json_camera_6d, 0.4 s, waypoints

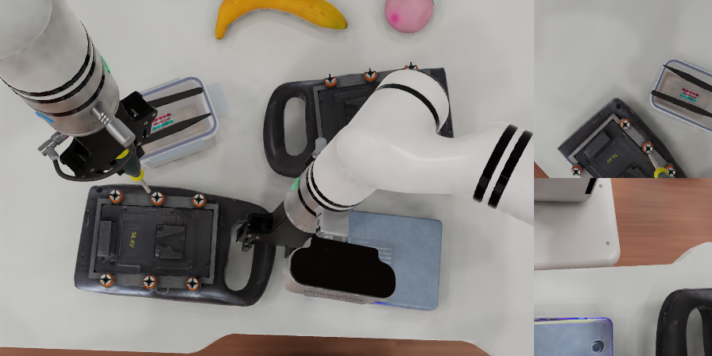R 4 80 743, -29 38 88, -95 -19 -24, 50. L -134 -22 575, 1 25 97, 72 -68 17, 20. Camera 800, -7 -27 -96
{"right": {"position": [0.004, 0.080, 0.743], "rotation": [-0.074, 0.906, -0.417, -0.953, -0.187, -0.238], "gripper": 0.050}, "left": {"position": [-0.134, -0.022, 0.575], "rotation": [-0.698, -0.692, 0.186, 0.716, -0.676, 0.174], "gripper": 0.020}}

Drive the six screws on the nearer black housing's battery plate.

{"right": {"position": [-0.001, 0.088, 0.755], "rotation": [-0.074, 0.904, -0.421, -0.952, -0.189, -0.239], "gripper": 0.050}, "left": {"position": [-0.135, -0.023, 0.575], "rotation": [-0.896, -0.430, 0.108, 0.443, -0.868, 0.223], "gripper": 0.000}}
